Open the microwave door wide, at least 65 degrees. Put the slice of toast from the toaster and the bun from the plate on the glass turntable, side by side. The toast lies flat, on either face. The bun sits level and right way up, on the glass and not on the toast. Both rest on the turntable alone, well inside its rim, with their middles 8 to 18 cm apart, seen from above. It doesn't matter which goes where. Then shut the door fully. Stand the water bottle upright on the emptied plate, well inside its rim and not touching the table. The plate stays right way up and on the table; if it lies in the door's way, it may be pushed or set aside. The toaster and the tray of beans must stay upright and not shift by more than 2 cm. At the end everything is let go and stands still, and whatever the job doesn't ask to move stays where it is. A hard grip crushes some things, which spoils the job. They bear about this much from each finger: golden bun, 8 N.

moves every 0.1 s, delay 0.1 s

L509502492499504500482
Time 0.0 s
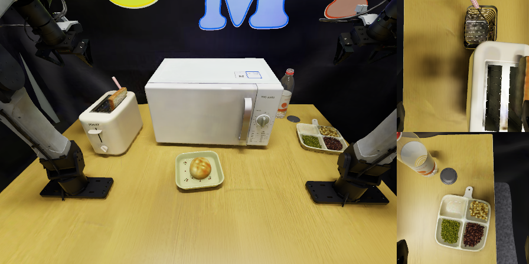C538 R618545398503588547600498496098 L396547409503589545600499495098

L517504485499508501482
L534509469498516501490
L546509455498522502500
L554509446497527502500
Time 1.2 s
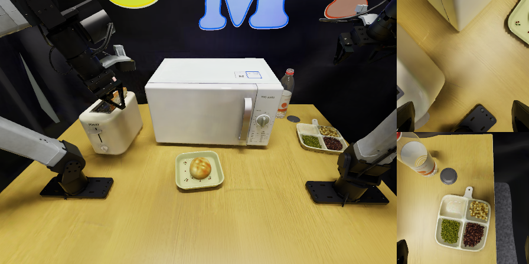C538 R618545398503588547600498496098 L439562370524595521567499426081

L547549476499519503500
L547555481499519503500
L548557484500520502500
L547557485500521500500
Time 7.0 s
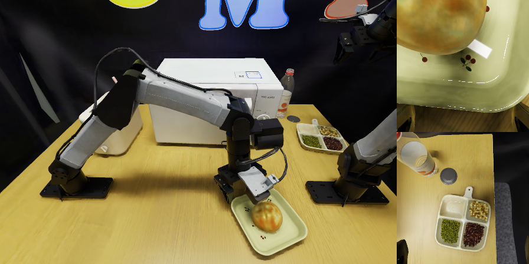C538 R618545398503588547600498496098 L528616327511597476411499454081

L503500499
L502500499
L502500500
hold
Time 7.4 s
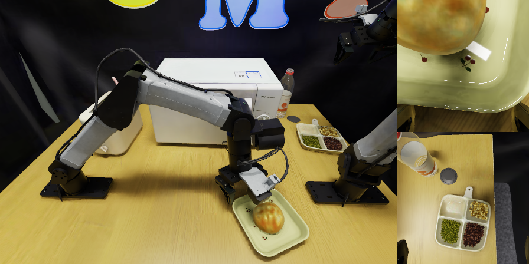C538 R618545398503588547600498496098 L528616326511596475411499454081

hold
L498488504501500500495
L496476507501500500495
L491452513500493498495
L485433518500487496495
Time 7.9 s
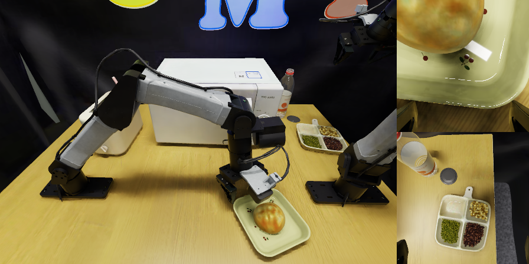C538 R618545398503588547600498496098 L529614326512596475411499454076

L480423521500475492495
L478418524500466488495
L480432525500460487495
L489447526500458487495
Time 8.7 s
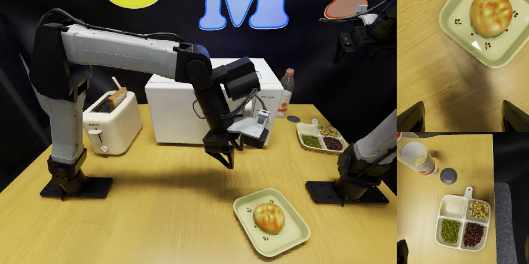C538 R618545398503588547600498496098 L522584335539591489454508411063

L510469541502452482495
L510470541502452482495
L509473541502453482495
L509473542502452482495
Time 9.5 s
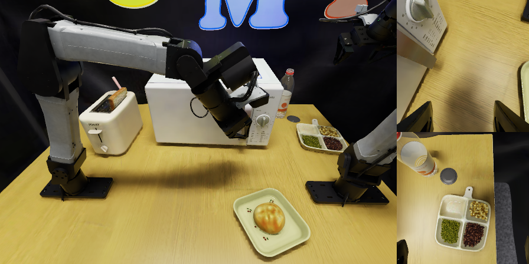C538 R618545398503588547600498496098 L528576353553581527535509407051

L510486543503456485495
L507492543504459488500
L506502543504469491500
L505510541505477495500
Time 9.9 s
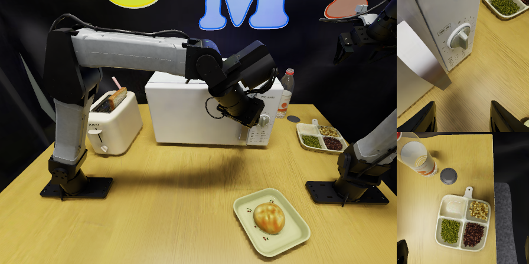C538 R618545398503588547600498496098 L535572361550573547568500427045

L502511539505485497500
L504506535506489497500
L503497524506493497500
L501492517506495497500
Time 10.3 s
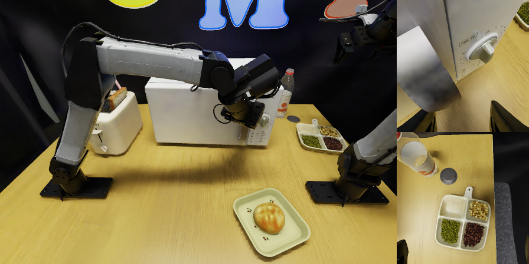C538 R618545398503588547600498496098 L537580370543573554579499439045

L500489513506496497500
L499489513506496497500
L498489513506496498500
L498489513506496498500
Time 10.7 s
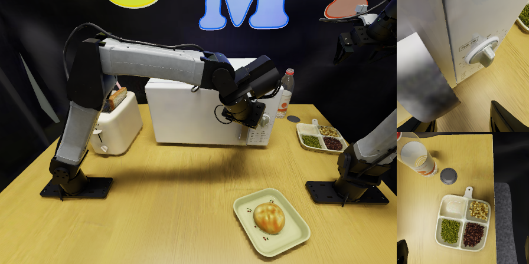C538 R618545398503588547600498496098 L538580371543572554579498439045

L497491511505496498500
L497492509504497499500
L498494505502498499500
L498496502
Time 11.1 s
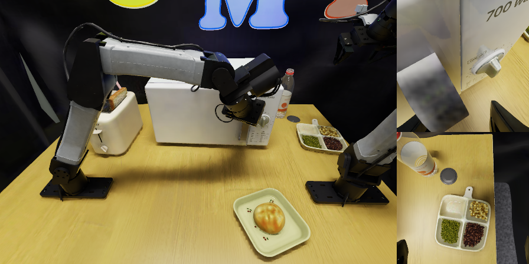C538 R618545398503588547600498496098 L538578374543569558581499442045

L499497500
L499497499
L499497499
L499498499
L499498499
L499498499
L499498499
L499498499
L499498499
L499498499
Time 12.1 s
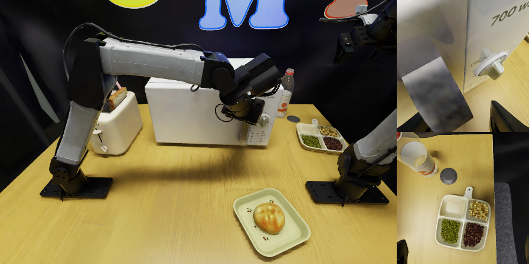C538 R618545398503588547600498496098 L538578374542569559582499442045

hold
hold
L500502499
L500503499
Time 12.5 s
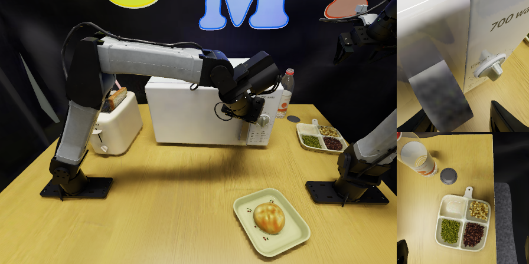C538 R618545398503588547600498496098 L538577374543568559582499442045

L500503499
L500503499500500501473
L500503499500500501473
L500503499500500501486
L503502497
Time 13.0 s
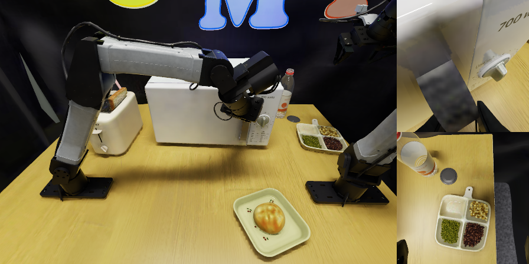C538 R618545398503588547600498496098 L537577375542568560582499443023

L503502497
L503502498
L501503491500504500506
L499503484500506500500
L495504472500511501500
L491504459500515502500
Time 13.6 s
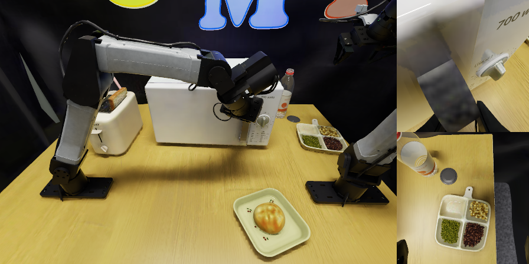C538 R618545398503588547600498496098 L537577374543568559582498443023

L484504446500519503500
L480505440501521503500
L474504439501523502500
L471504440501523502500
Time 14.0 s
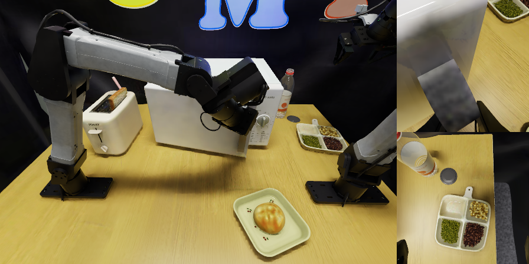C538 R618545398503588547600498496098 L531577358554568549569498428022

L468504444502523502500
L465504447502522502500
L462504450502522501500
L459503451502523501500
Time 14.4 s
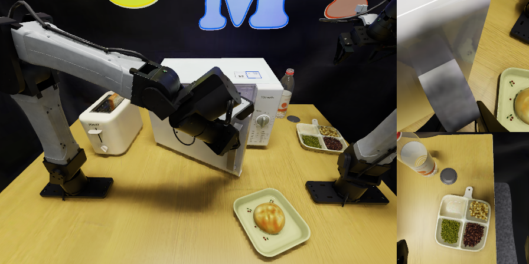C538 R618545398503588547600498496098 L520577339564569535550498413022

L455503455502523501500
L453503457502522501500
L450503461502522500500
L449503464502522500500
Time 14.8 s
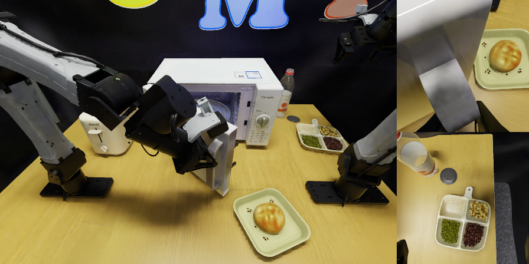C538 R618545398503588547600498496098 L505578325570569518527498404022

L446503468502522500500
L445503471502522501500
L443503475502523501500
L442503479502523501500
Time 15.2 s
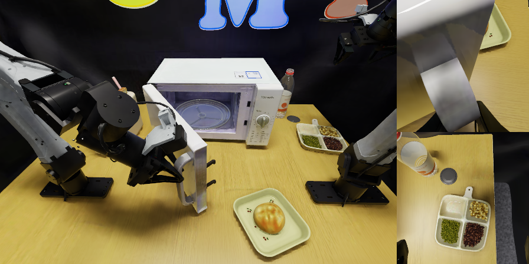C538 R618545398503588547600498496098 L487578315573568502504498400022

L444502483502522501500
L447502487502520501500
L454503491502517501500
L459503493502515501500
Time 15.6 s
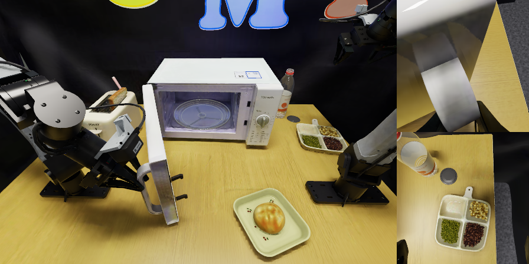C538 R618545398503588547600498496098 L468578310572568486482498402022

L467503495502513501500
L472503496502511501500
L480502497502509500500
L485501497501507500500
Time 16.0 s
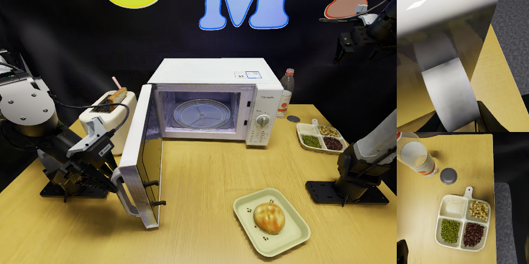C538 R618545398503588547600498496098 L457578310569569477470498405022

L493500497501505499500
L497500497501503499500
L500500497
L500500497
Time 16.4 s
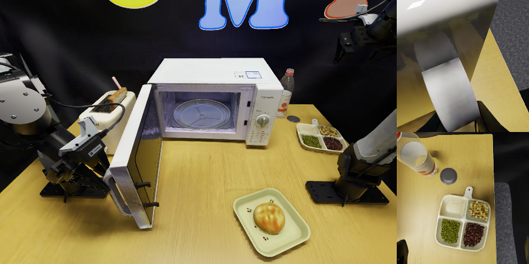C538 R618545398503588547600498496098 L454578310568569475467499406022

L501500497
L501500497
L501500497
L501500497
L501500497
L501500497
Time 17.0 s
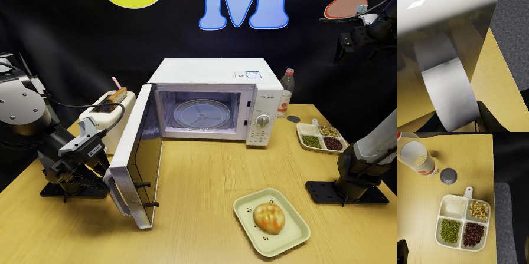C538 R618545398503588547600498496098 L454578310568569475467499406022

L501500497
L501500497
L501500498
L501500498
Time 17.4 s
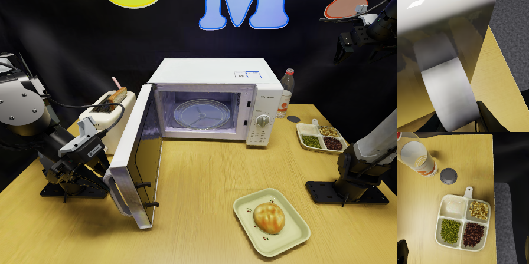C538 R618545398503588547600498496098 L454578310569568476467500406022

L501500498
L500500498
L500500498
hold
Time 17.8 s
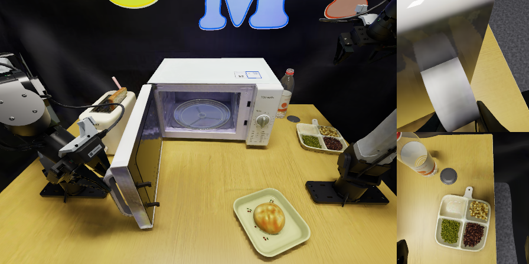C538 R618545398503588547600498496098 L454578310569568476467500406022

L500500498
L500500498
hold
L499500498500502500524
L499500498500502500524
L499500501499499501515
L499501507498495502500
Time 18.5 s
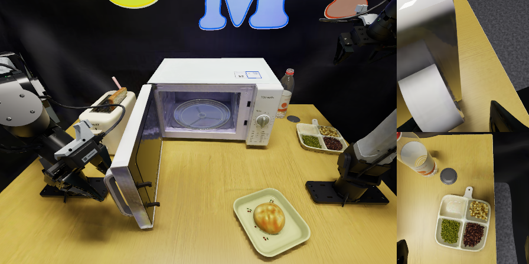C538 R618545398503588547600498496098 L454578307568567472461501408045

L499501507498495502500
L499501506499496502500
L492492508500496504500
L486483510501497505500
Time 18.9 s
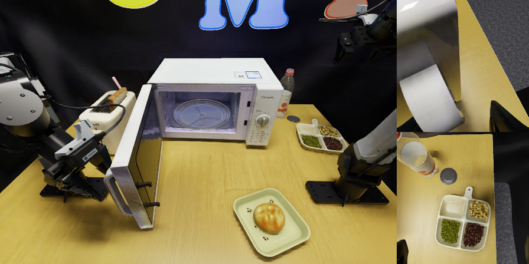C538 R618545398503588547600498496098 L454578307568568472462500408045

L484461513501496505500
L485445517502494505500
L489435525503489505500
L492434532505486507500
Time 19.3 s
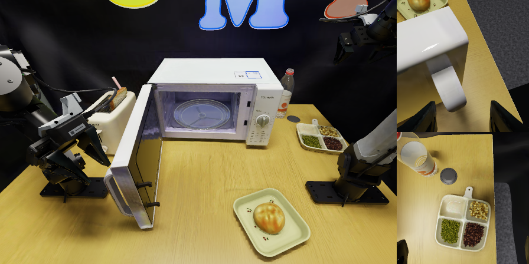C538 R618545398503588547600498496098 L451564310567569473465497406045

L491445549505477508500
L489456564505469509500
L484477575505464509500
L481489578504462509500
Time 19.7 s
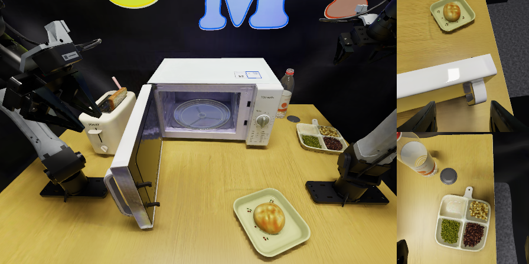C538 R618545398503588547600498496098 L451543323569571488488495401045

L480499575504462509500
L480499569502465509500
L481500561500469507500
L483501557499471506500
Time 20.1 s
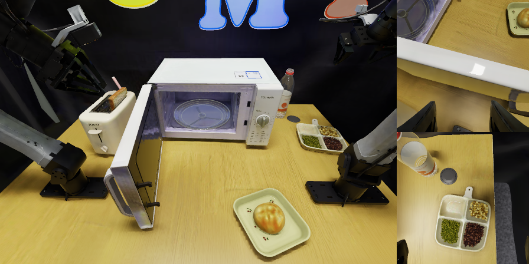C538 R618545398503588547600498496098 L447541346563575520533497406045

L483508551498473505500
L484511548498473504500
L482518547499472503500
L479525548498470502500
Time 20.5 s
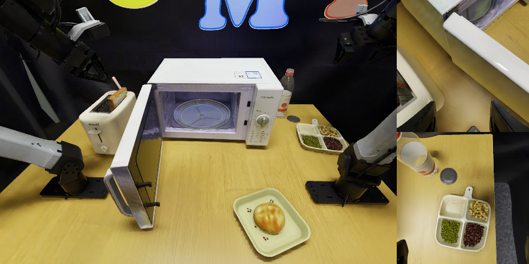C538 R618545398503588547600498496098 L439543367545579541569498428045

L474532548498467502500
L471535547499465500500
L473538545500467500500
L473538546502468500500
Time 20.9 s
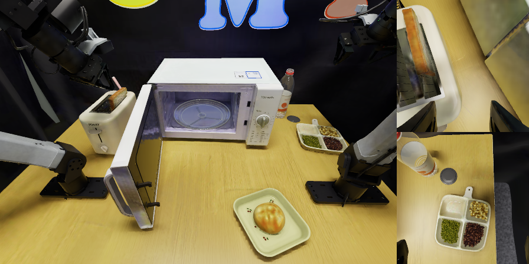C538 R618545398503588547600498496098 L429556382523584550592498461045

L482532543503476500500
L490528539504484500500
L497522533505491499500
L500519529506495499500
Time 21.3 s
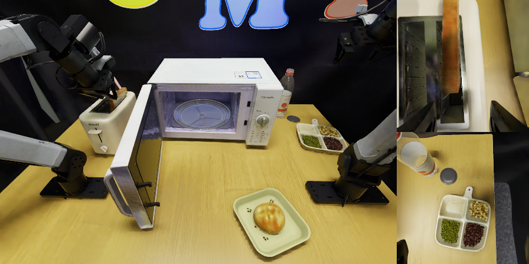C538 R618545398503588547600498496098 L423570393509586551599499483045

L500514524506497499500
L501511521505499500500
L501506515504499500500
L501502510
